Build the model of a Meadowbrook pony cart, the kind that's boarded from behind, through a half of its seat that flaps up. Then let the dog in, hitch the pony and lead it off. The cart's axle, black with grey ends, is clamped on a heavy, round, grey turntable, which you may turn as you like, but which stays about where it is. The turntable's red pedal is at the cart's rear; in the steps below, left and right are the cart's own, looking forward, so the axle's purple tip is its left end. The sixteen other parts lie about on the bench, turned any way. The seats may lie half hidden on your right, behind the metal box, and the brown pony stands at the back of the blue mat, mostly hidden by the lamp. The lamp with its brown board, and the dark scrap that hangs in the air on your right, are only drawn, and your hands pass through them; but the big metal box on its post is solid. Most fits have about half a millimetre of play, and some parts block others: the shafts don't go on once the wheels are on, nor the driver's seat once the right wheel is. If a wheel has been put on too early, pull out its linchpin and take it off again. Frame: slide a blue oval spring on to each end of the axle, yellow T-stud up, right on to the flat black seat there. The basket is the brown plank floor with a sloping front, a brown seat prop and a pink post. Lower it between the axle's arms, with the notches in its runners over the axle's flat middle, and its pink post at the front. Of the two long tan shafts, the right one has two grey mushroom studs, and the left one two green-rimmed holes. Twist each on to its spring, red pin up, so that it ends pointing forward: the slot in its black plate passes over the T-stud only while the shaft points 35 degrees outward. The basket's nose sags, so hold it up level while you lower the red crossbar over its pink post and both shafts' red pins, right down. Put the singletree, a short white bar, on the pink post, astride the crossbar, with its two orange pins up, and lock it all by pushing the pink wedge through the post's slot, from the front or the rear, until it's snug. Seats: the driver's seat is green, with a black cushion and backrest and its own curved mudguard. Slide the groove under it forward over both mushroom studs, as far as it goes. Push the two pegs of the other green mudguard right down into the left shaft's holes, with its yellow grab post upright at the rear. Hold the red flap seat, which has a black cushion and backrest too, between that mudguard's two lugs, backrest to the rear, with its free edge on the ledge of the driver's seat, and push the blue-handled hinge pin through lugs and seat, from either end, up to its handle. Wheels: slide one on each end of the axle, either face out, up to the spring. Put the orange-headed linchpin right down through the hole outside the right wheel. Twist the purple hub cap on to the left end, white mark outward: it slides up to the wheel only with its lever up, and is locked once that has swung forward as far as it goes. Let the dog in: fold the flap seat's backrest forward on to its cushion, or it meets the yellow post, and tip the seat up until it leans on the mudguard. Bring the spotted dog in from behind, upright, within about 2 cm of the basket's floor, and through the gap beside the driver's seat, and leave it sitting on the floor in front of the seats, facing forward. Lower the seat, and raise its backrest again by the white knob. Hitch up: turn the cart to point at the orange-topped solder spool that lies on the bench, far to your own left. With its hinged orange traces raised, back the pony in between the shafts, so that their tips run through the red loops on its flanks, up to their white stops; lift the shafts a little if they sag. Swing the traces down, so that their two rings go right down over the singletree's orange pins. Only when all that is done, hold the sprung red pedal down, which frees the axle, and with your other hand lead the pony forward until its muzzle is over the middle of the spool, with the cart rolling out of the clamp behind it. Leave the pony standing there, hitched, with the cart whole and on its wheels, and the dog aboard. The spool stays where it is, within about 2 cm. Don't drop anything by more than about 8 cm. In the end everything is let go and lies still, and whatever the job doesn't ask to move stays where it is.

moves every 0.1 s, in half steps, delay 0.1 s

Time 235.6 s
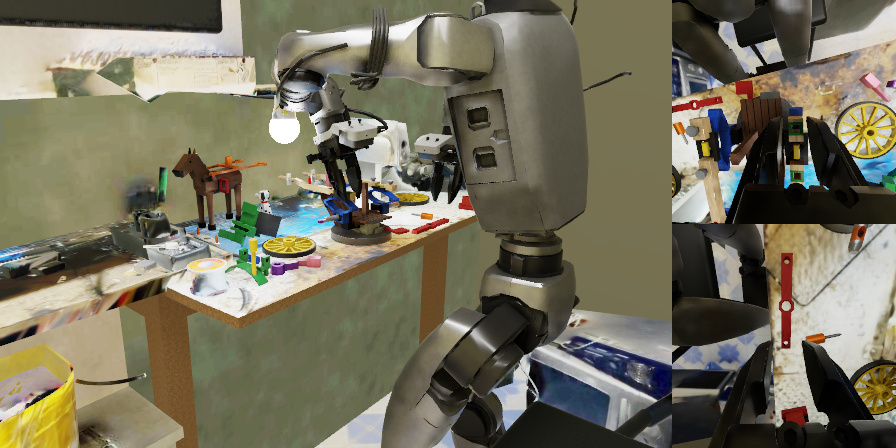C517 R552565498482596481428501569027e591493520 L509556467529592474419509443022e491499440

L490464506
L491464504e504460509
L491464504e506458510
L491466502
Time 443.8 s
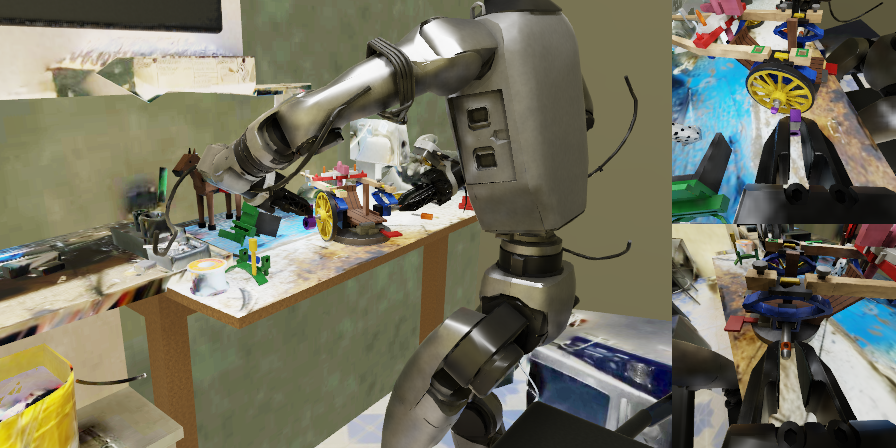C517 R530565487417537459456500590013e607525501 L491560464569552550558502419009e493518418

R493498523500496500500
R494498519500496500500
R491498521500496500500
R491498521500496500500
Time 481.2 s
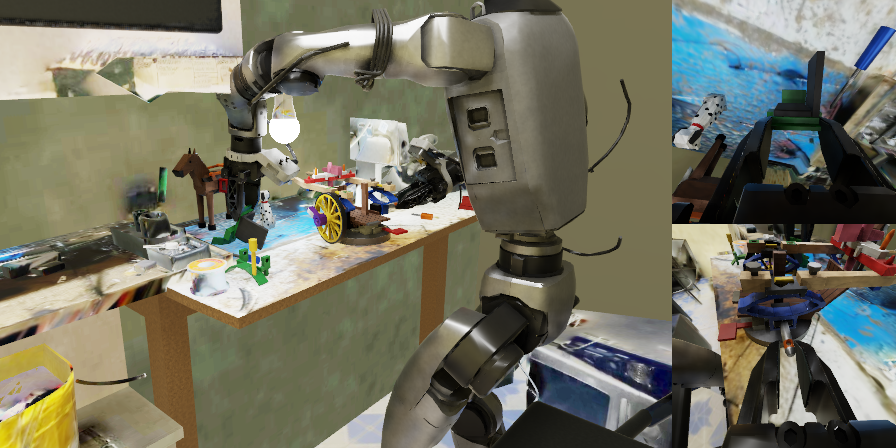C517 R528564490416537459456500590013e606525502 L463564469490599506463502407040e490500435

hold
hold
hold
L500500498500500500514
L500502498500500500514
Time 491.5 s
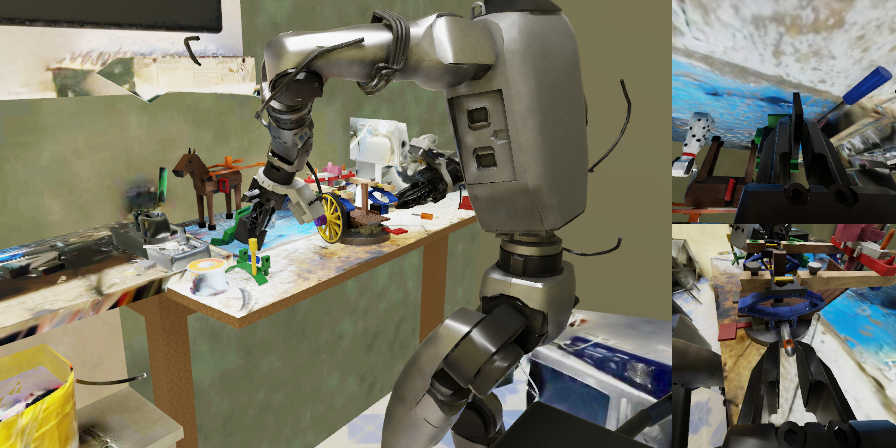C517 R528564490416537459456500590013e606525502 L467570462460590516463501407007e489502417

L498502500500500500495
L498502500500500500494
L500502498498500500495
hold
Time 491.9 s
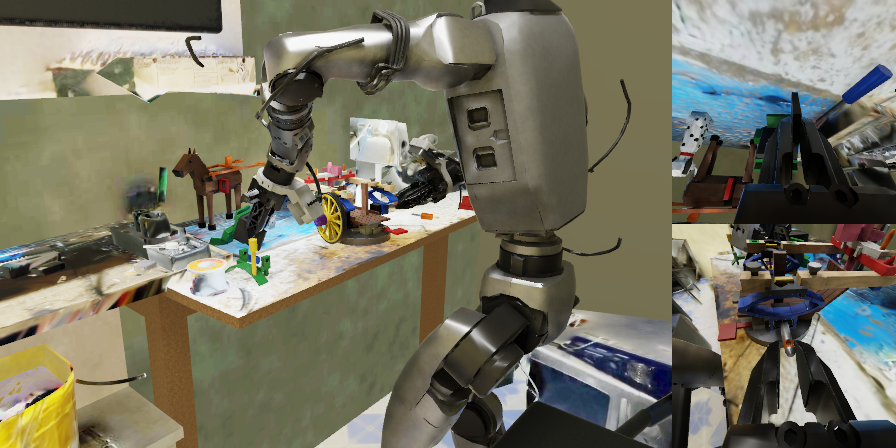C517 R528564490416537459456500590013e606525502 L467570462459590516463500407006e489502417

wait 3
L500490500
L500478498
L498476500
L498470502
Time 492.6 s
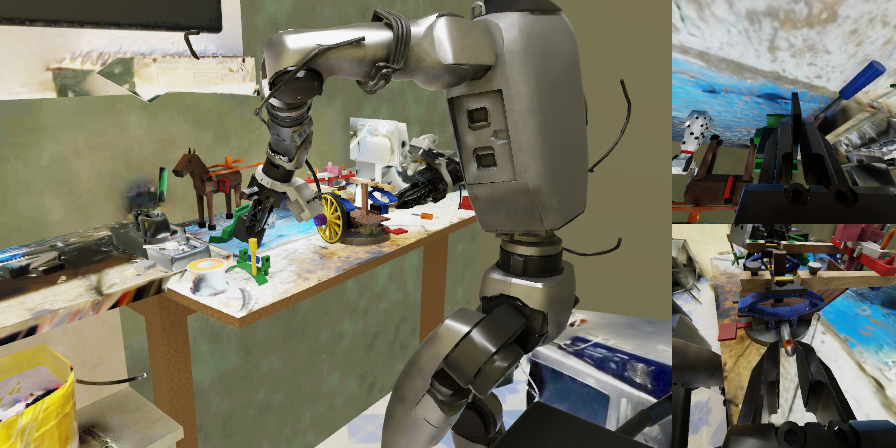C517 R528564490416537459456500590013e606525502 L467568461459590515463498407006e489500417

L497466505504498501494
L495470505
L499484504
L499490504
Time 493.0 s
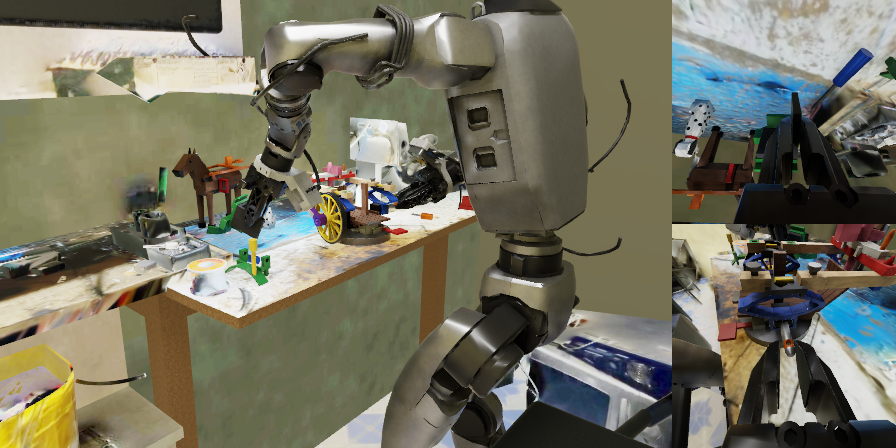C517 R528564490416537459456500590013e606525502 L467565462460590515463499407006e490499415

L497492505
L497492505
L497492505
L497492505
L497492505
L497492505
L497492505
L497494505
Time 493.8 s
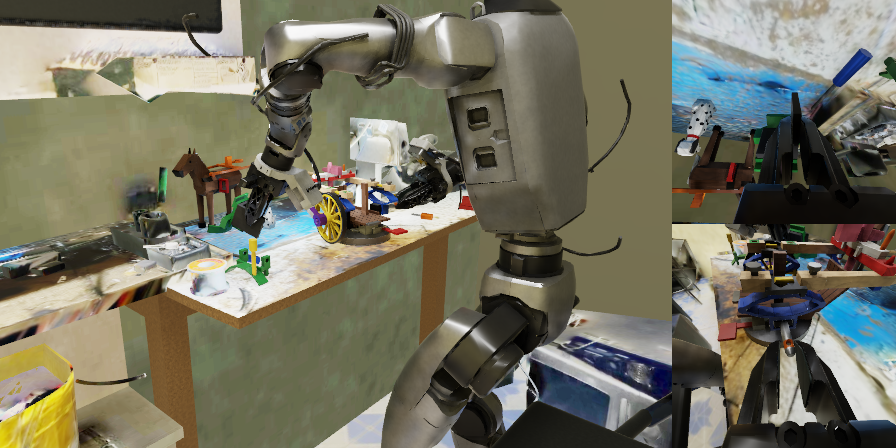C517 R528564490416537459456500590013e606525502 L467564462459590515463500407006e490498415

L497496503
hold
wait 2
L504490499501498494494
L513480497503496486494
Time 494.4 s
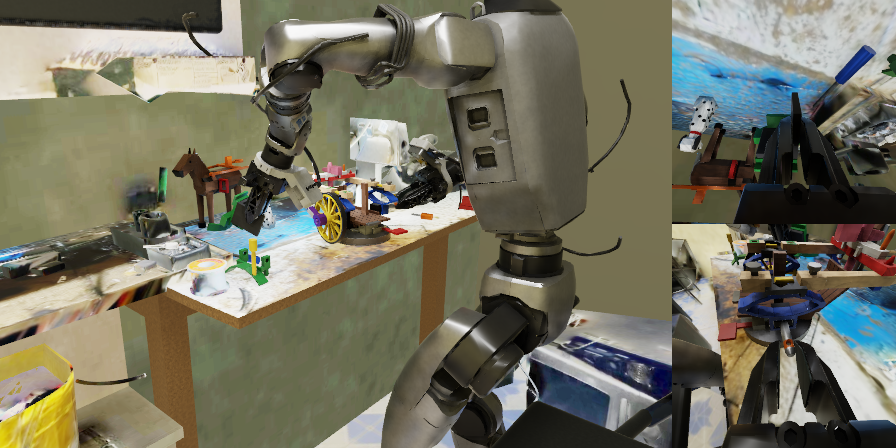C517 R528564490416537459456500590013e606525502 L467564462460590516464501407006e490498415

L520474494502494480494
L528476496503496478494
L521484498502498482494
L521484498502498482494
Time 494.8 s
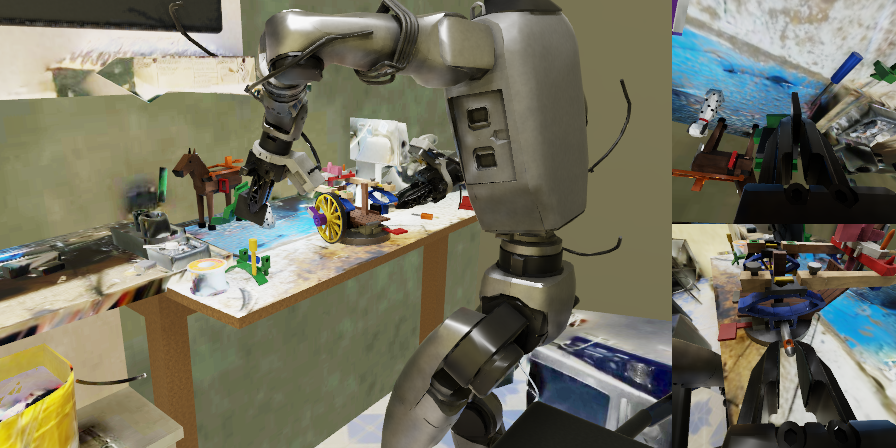C517 R528564490417537459456500590013e606525502 L469559461468594516468505405006e490495413

L521480498502496480494
L521474496503494478494
L524474495503492478494
L517484496501496484494
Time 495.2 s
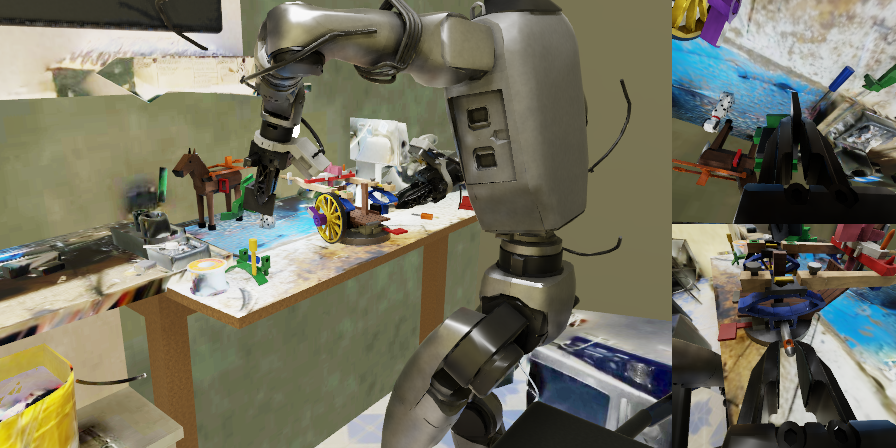C517 R528564490417537459456500590013e606525502 L473555461479596517471510405006e491493411

L519484498501496484494
L523482499502496480494
L525476497503492476494
L525476497503492476494
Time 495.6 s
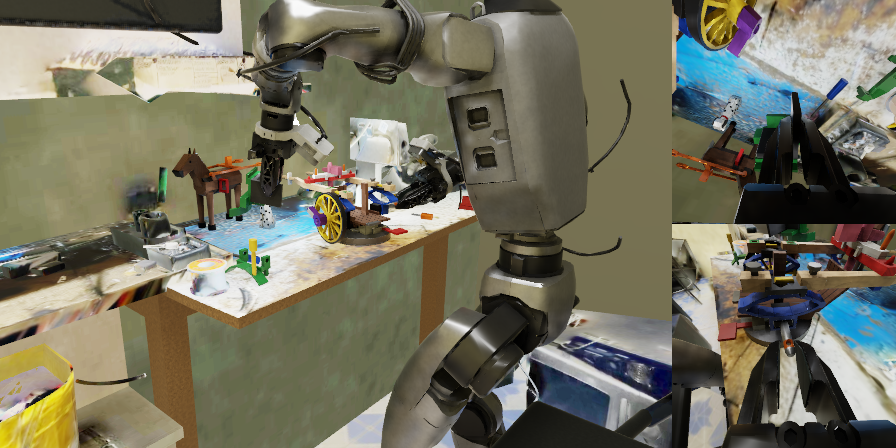C517 R528564490417537459456500590013e606525502 L476552460488598517476514404006e492492410

L529476498503492476494
L529478500503494476494
L531478500505494475494
L529480500505494477494
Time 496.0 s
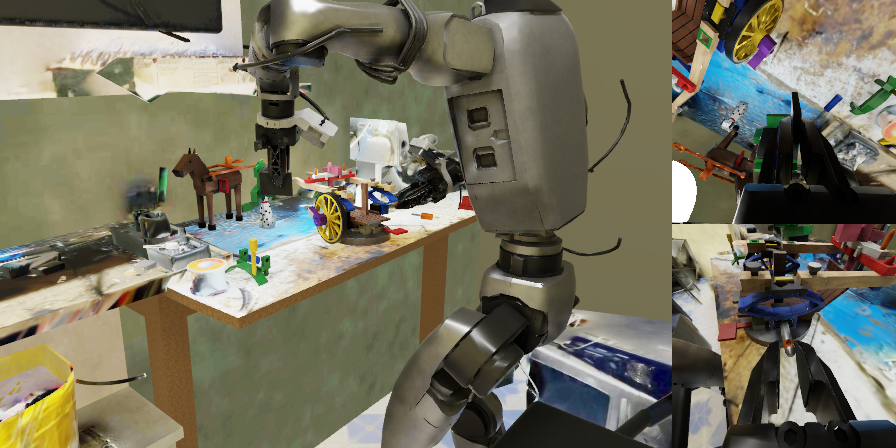C517 R528564490417537459456500590013e606525502 L481548460501598518482518403006e492491409

L531480499505492477494
L533480501503492476494
L535480501504494474494
L534482503503494476494
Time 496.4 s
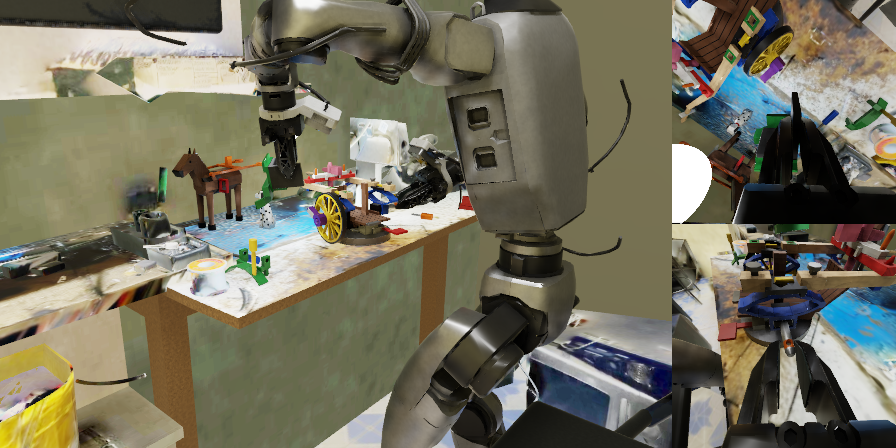C517 R528564490417537459456500590013e606525502 L485544460512597521490522403006e493490407

L535482501505494477494
L535482501505494477494
L536482502505494475494
L535482501503494476494
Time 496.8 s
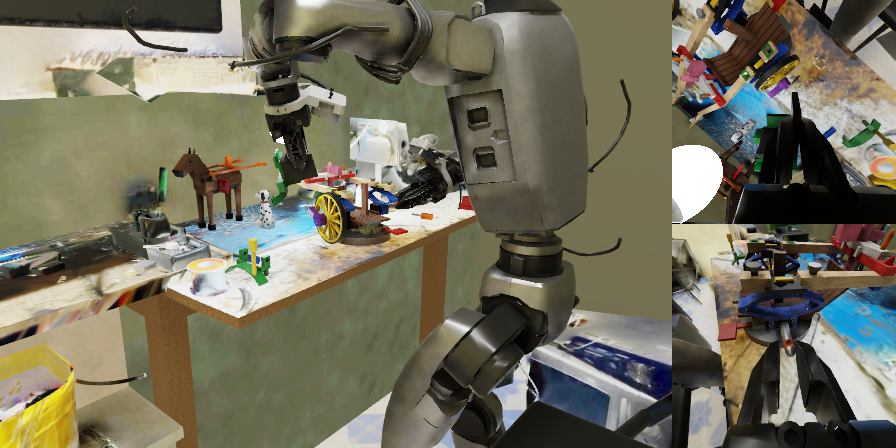C517 R528564490417537459456500590013e606525502 L490541460524594523497525403006e494490406

L535482501504494474494
L536482502504494474494
L536482504505494475494
L535484501503494476494
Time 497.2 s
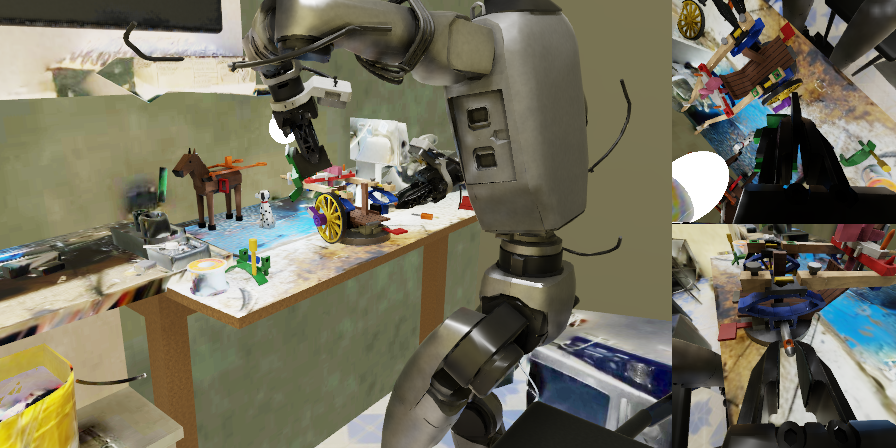C517 R528564490417537459456500590013e606525502 L495539460534590526503526404006e494489405

L534486503504494474494
L536486502504492474494
L538486502504492472494
L533488501503492476494
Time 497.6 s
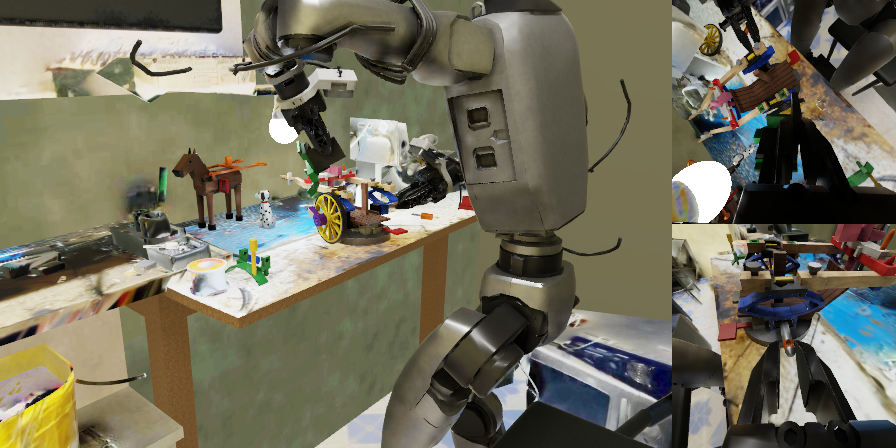C517 R528564490417537459456500590013e606525502 L500536460544585530511528405006e495489404

L534490503504494474494
L534490503502492472494
L538490504502492470494
L530492502501492476494
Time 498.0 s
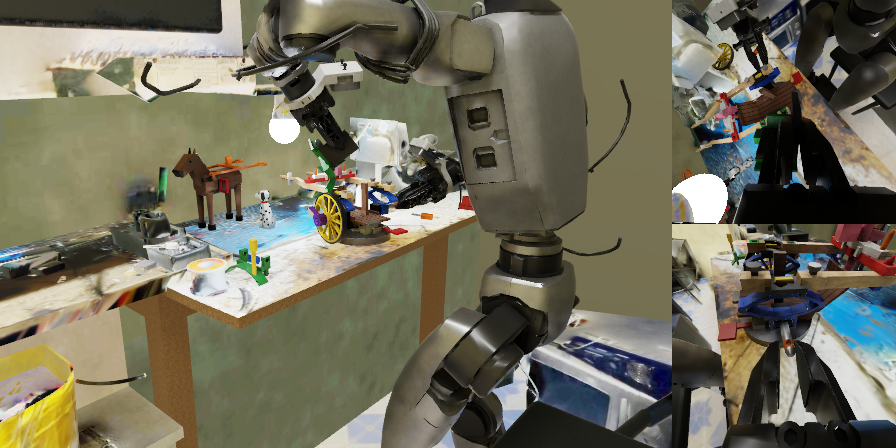C517 R528564490417537459456500590013e606525502 L506533461555576534519528406006e495489402

L530492502504492474494
L534492503502492472494
L538490504503492468494
L530492504503494476494
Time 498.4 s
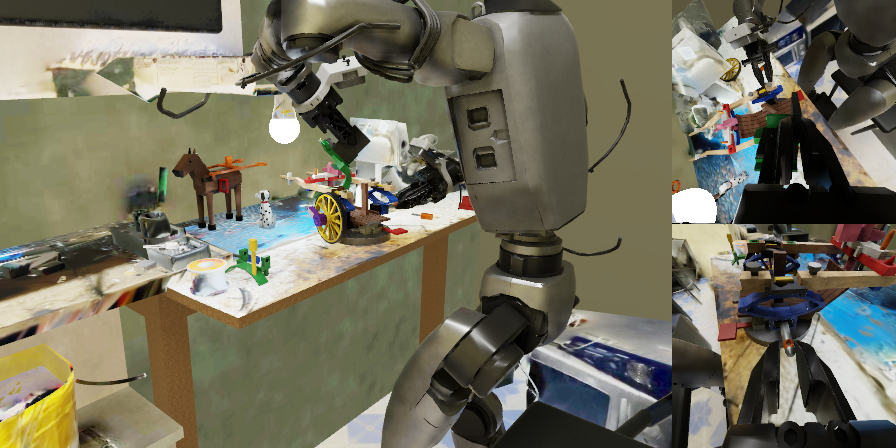C517 R528564490417537459456500590013e606525502 L511531462563567538527526407006e496490402

L528494504503492476494
L532494505504492472494
L538492506503492468494
L530494504503494476494
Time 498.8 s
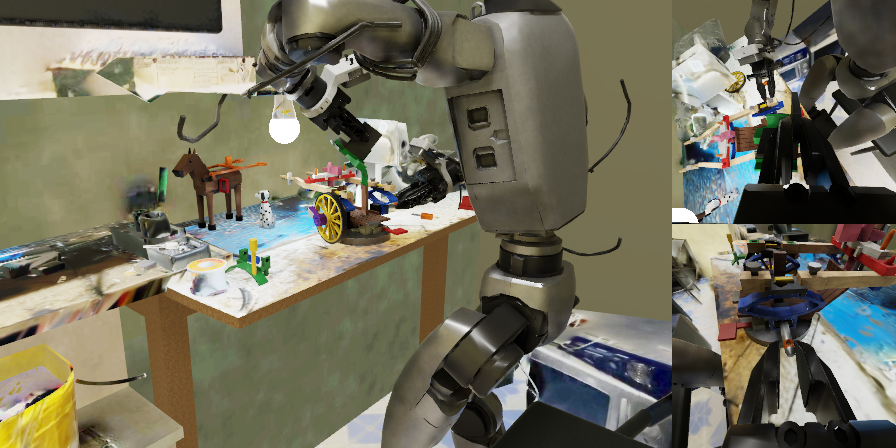C517 R528564490417537459456500590013e606525502 L515530462569559541534524409006e496490401

L529492506503494476494
L532492505504492472494
L538492506503492468494
L528494504503494476494
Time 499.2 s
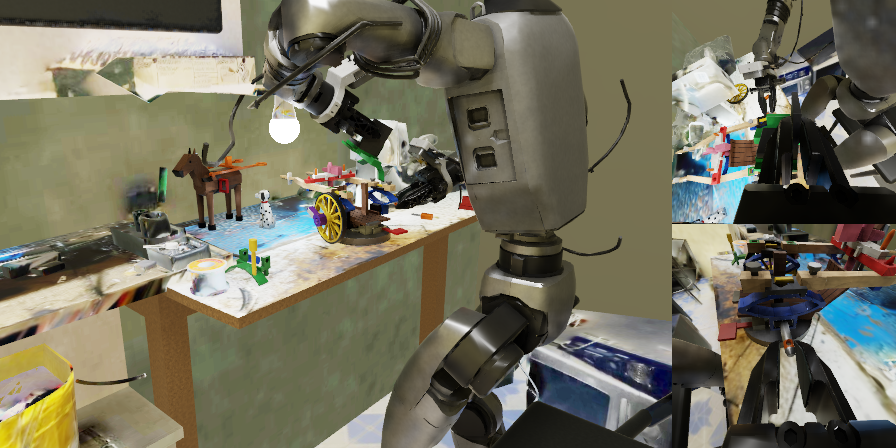C517 R528564490417537459456500590013e606525502 L520529464575547546542520411006e496491401

L527494506503494476494
L529494506502492472494
L535496508503492468494
L526496504503494476494
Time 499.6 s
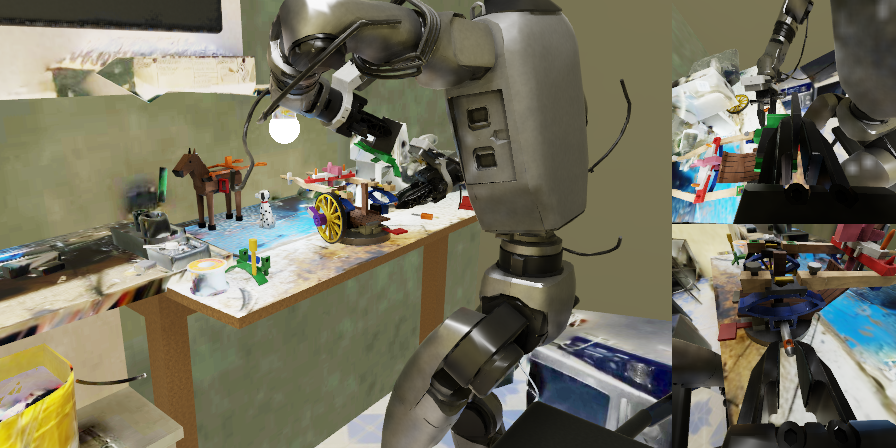C517 R528564490417537459456500590013e606525502 L524528465579536550548516414006e496492401

L522502505503496478494
L519506506503494476494
L521512507502494474494
L515512505501492478494
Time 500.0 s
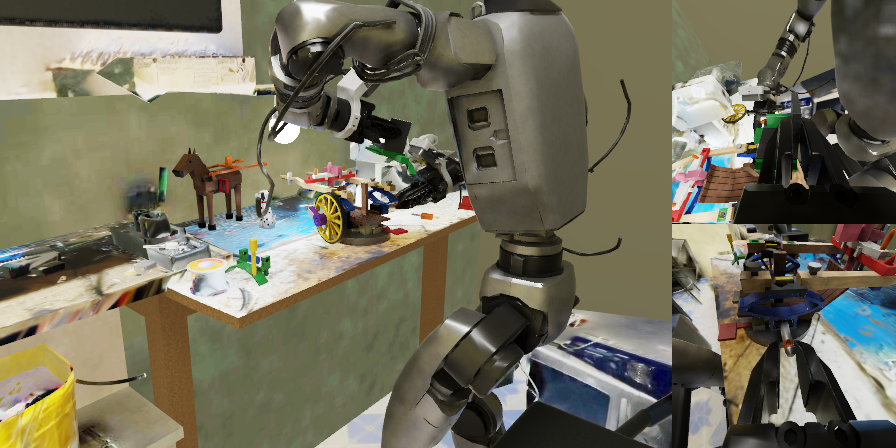C517 R528564490417537459456500590013e606525502 L528529466581525552551512415006e495495403

L511508504502494482494
L507510504501494486494
L505512503501496488494
L506514501501496488494
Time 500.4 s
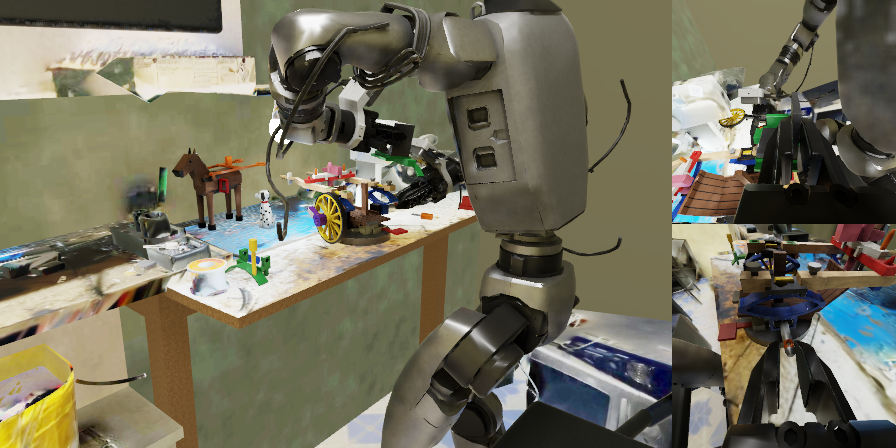C517 R528564490417537459456500590013e606525502 L529530467582519555554509416006e494497404

L506512501500496490494
L506512499500496490494
L504512499500498492494
L504512499500498492494
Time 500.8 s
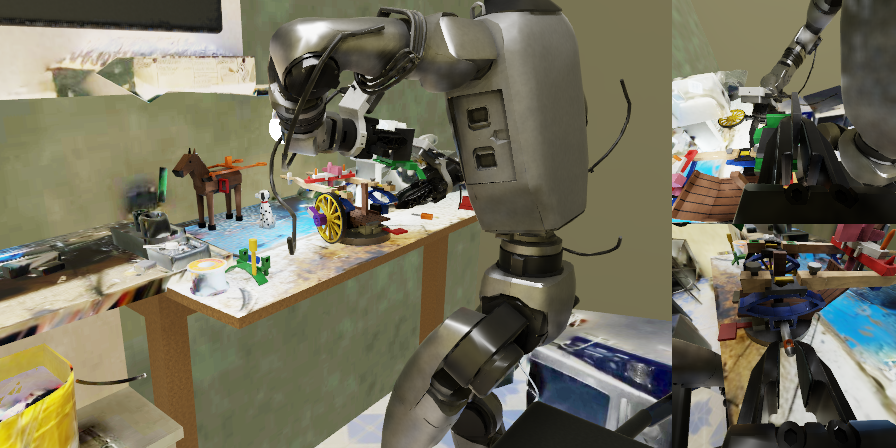C517 R528564490417537459456500590013e606525502 L530532468581515556556507417006e493500405

L504510499499498494494
L507510497500498492494
L507510497500498492494
L507510497500498492494
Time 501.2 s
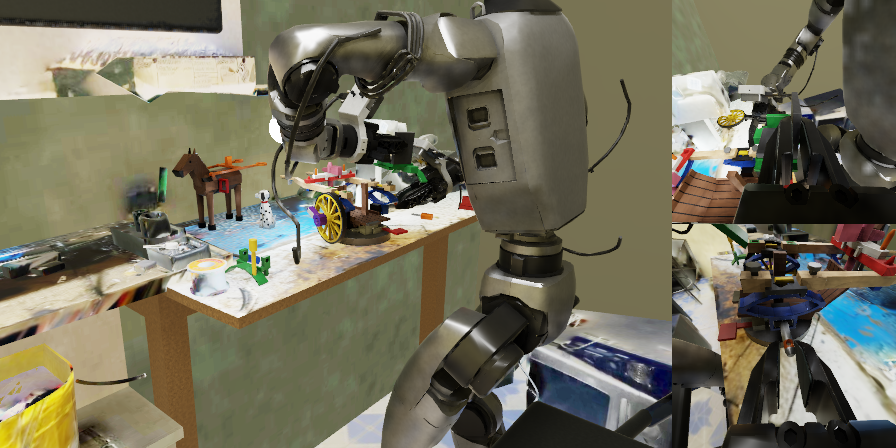C517 R528564490417537459456500590013e606525502 L530534468581513557557506418006e493501406

L504508499499498494494
L504510499499500494494
L505510497498500491494
L505510497498498491494e503518497
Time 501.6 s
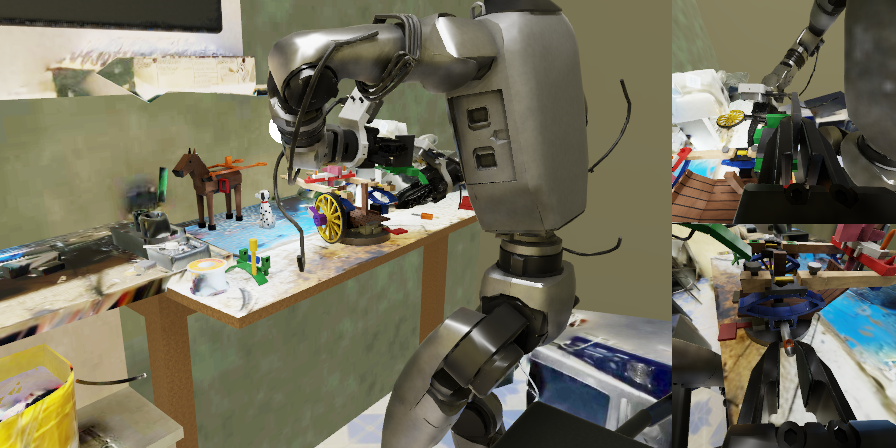C517 R528564490417537459456500590013e606525502 L530535469581510558557505418006e492503407

L504508499498496491494e503518495
L504506501501498494494
L504502501
L505502497
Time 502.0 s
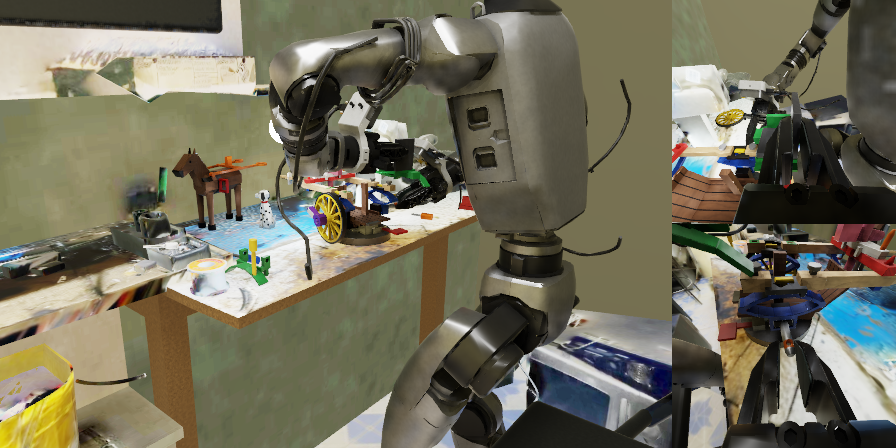C517 R528564490417537459456500590013e606525502 L530536469580508559559503419006e493505407

L505500495
L505500495
L505500495
L505502495
L505502495
L505500495
L505500497
L505500497
L505500497
L505500497
L505500497
L505504497
L505508497497500497494
L502510498
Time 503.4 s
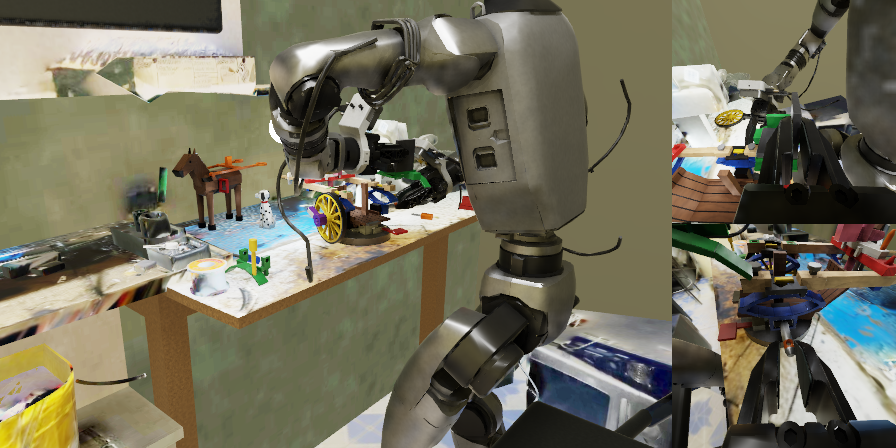C517 R528564490417537459456500590013e606525502 L531536469581507559559503419006e493506407

L500512498
L500514498
L500512498
L500510498
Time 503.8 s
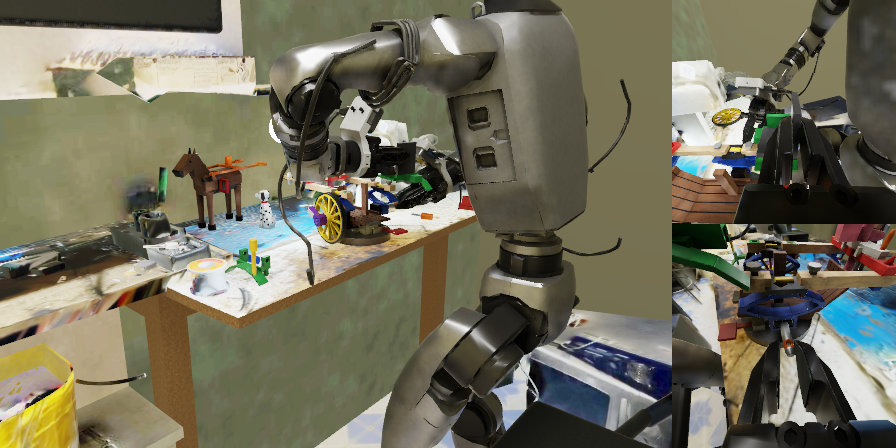C517 R528564490417537459456500590013e606525502 L531538469581508558558502419006e493507407

L500508498498500500494
L498510500
L498510500
L498512500496498499494
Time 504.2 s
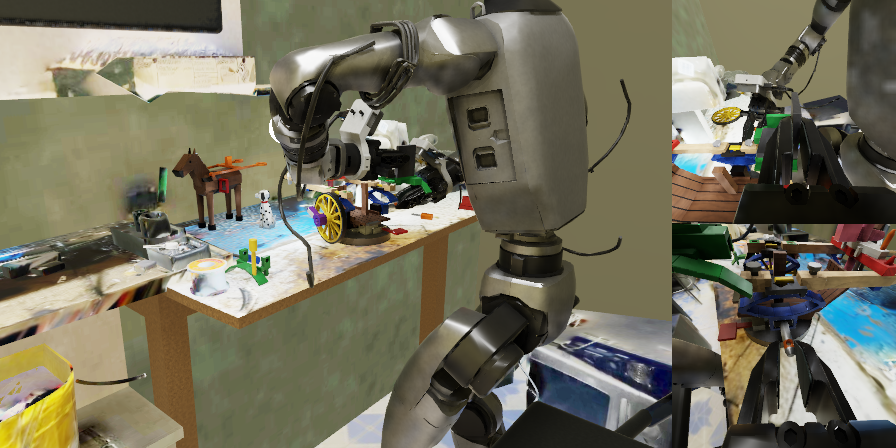C517 R528564490417537459456500590013e606525502 L531539469581508558559502419006e493507408

L498510500
L500510502
L498510502
L498508500
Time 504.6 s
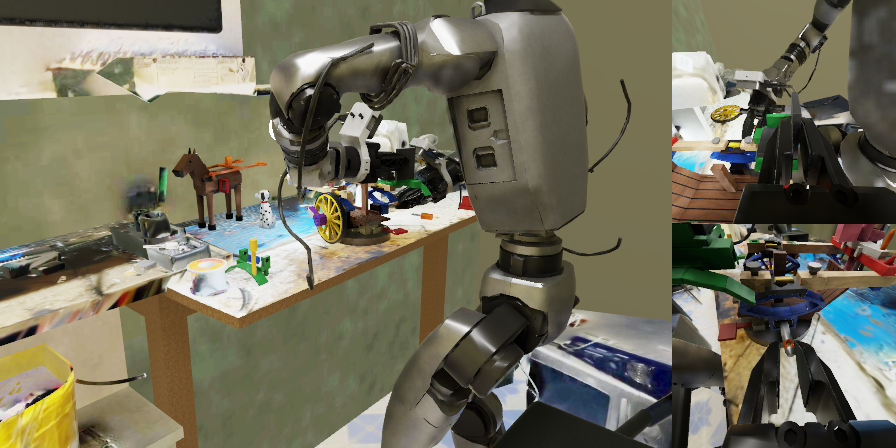C517 R528564490417537459456500590013e606525502 L531540469581508558559501419006e493508408

L498506498
hold
hold
hold
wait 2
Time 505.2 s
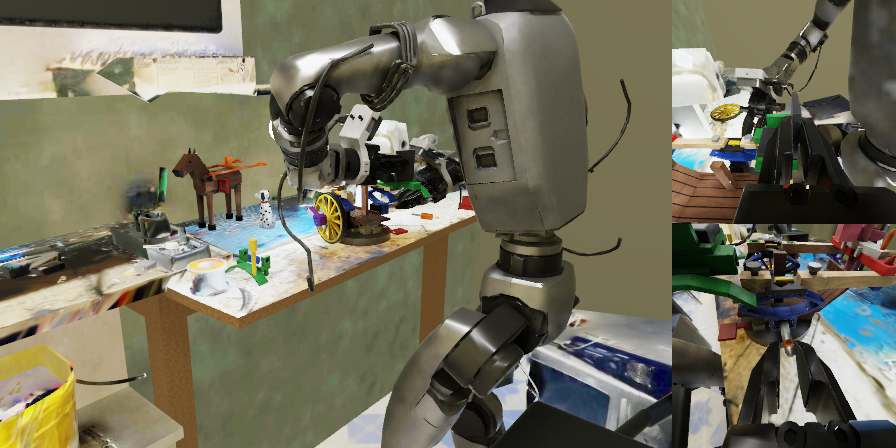C517 R528564490417537459456500590013e606525502 L531541469581508559559500419006e493508409

hold
hold
hold
L500500502
L502500502
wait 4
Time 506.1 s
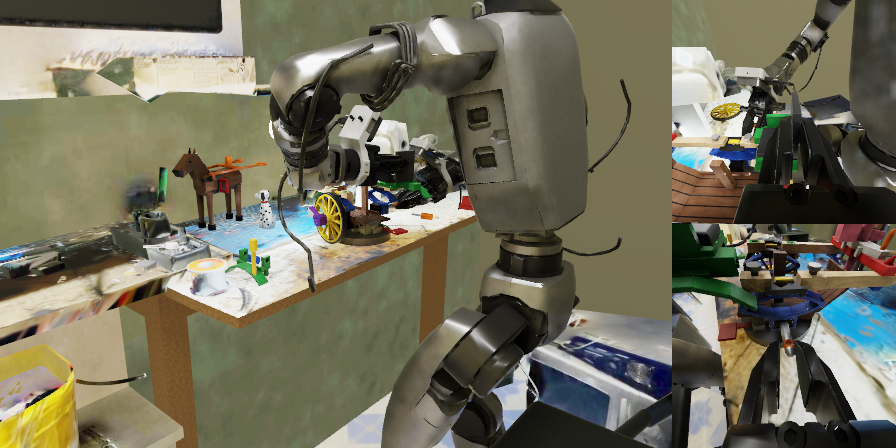C517 R528564490417537459456500590013e606525502 L531541469580508559559500419006e493509409

hold
L502500500
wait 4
L500500502
L497502503500500498494
L497502503
L493502505
L492500507
L492500507
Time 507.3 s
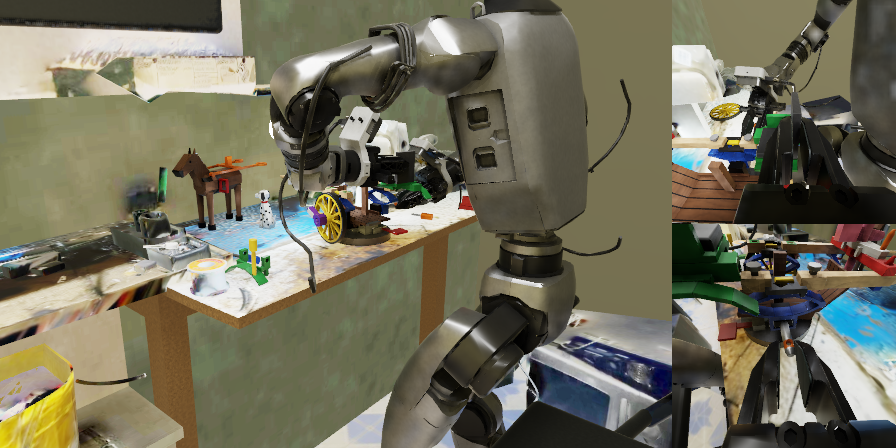C517 R528564490417537459456500590013e606525502 L531541470581508559559499419006e493509409

L492500509
L490500508
L488500510
L488500510
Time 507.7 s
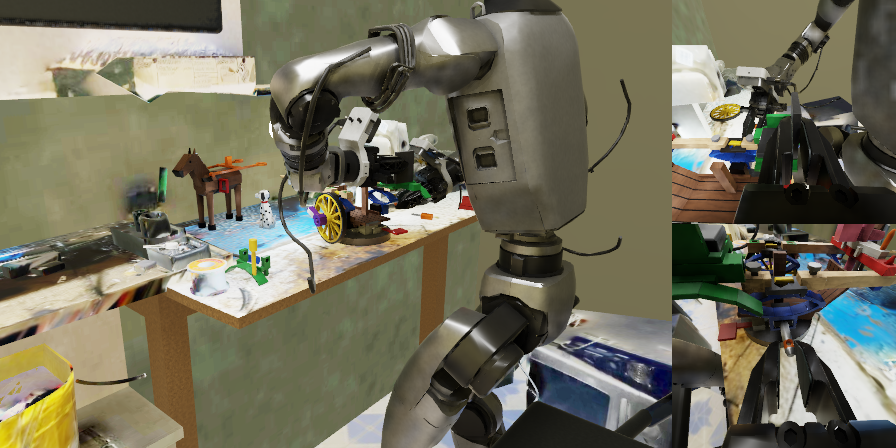C517 R528564490417537459456500590013e606525502 L530541471581507558559499419006e492510410

L490500510
L492500507
L492500507
L493500505
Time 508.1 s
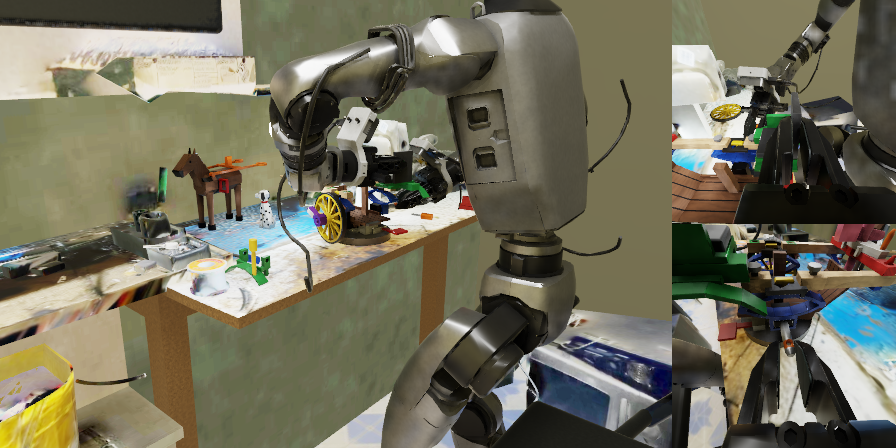C517 R528564490417537459456500590013e606525502 L530542471581507558558499419006e492510411

L493500505
L493500505
L493500505
L493500505
L493500505
L493500505
L495500505
L497500503
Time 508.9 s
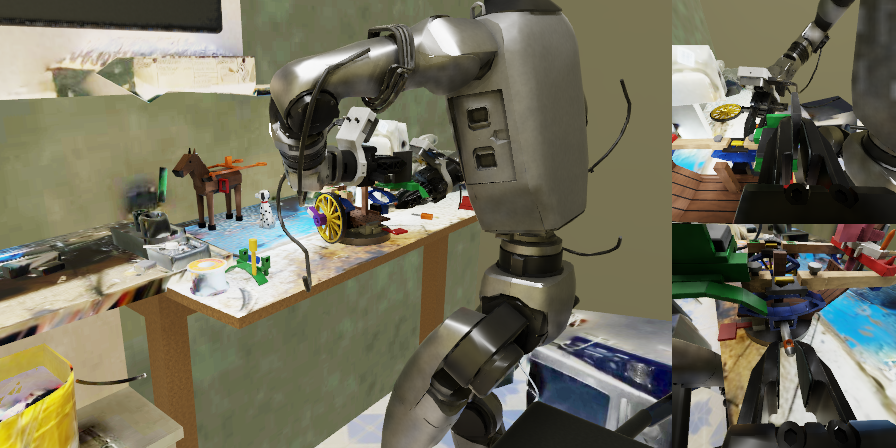C517 R528564490417537459456500590013e606525502 L530541471581507558558499418006e492510411

L497498503
L497498503
L497500503
L497500503
L497500503
L497498503
L497500503
L497500503
L497500503
L498500502
L498498500
L498498498
L498500498
L497500497
L499500496
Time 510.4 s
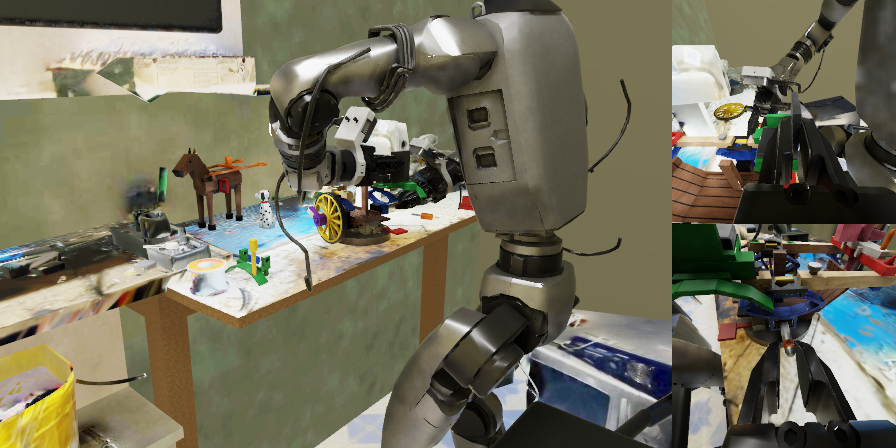C517 R528564490416537459456500590013e606525502 L529541472580508559559499420006e492510410

hold
hold
hold
hold
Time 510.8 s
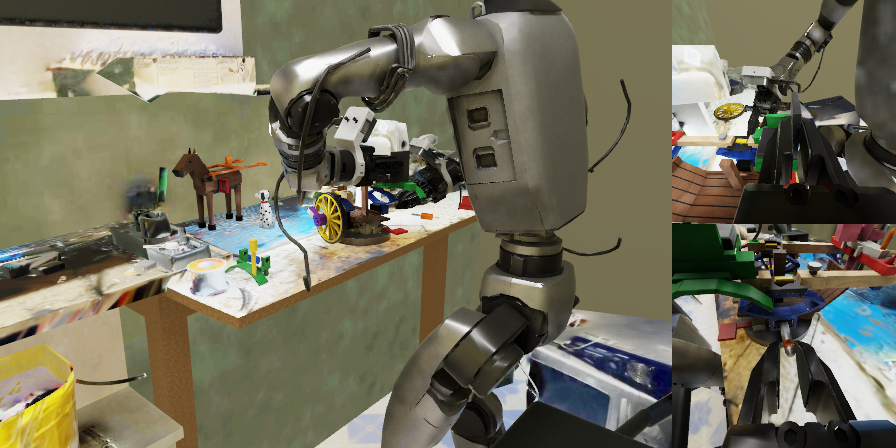C517 R528564490417537459456500590013e606525502 L529542471580508559559499419006e492510411

L497500503
L494500509
L494500509
L491502512
L491500512
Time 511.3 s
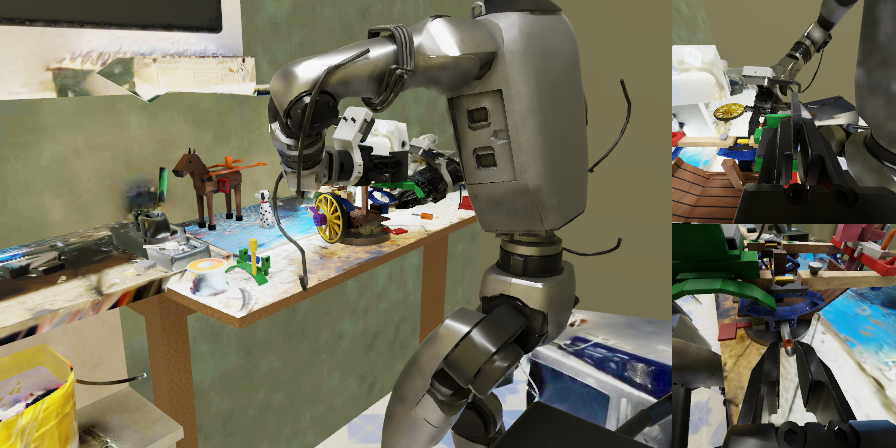C517 R528564490417537459456500590013e606525502 L528542472581507558558499419006e492510411

L491500514
L491500512
L491500512
L492500510
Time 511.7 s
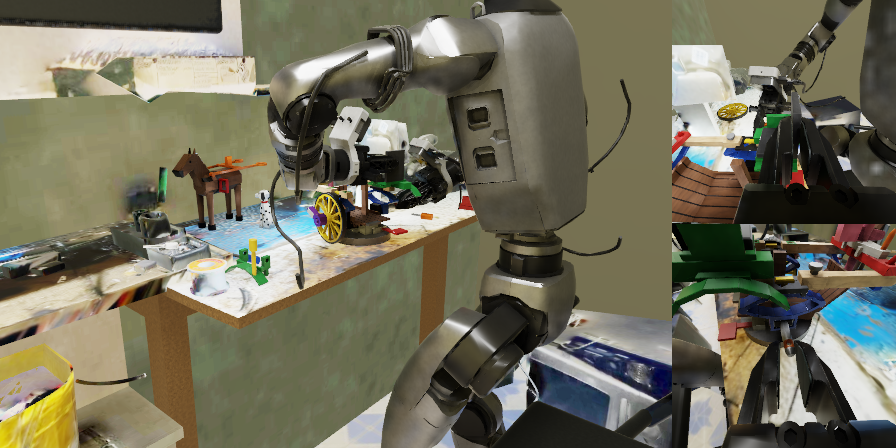C517 R528565490417537459456500590013e606525502 L527542474581507558559499419006e492511413

L494500509
L494500509
L496500509
L496500509
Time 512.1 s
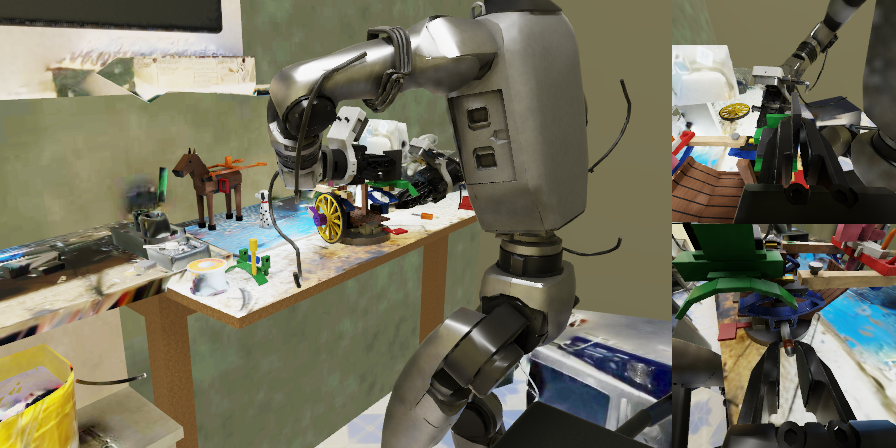C517 R528565490417537459456500590013e606525502 L526542475581507558559499419006e492511414

L494500509
L494500507
L497500505
L496500507
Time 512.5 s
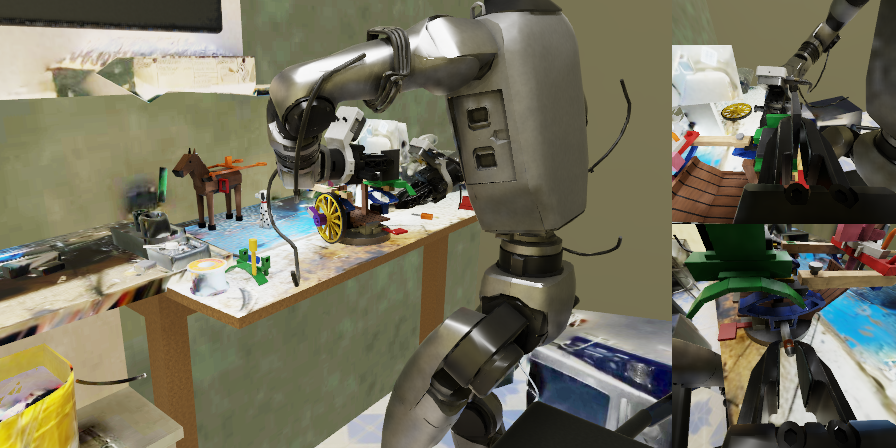C517 R528565490417537459456500590013e606525502 L525542476581507559559499419006e492511414

L496500507
L496500507
L494500507
L496500509
